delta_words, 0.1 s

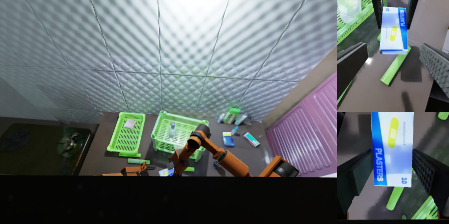R 18 822 197, -25 96 -9, -33 0 94, 47. L -58 787 171, 63 74 22, 34 0 -94, 66. Base. Camera 944, 0 81 59, 100 0 0

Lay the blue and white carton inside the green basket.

R right 0 close 3 L right 10 down 12 away 1 tipleft 1 close 1 B500500500
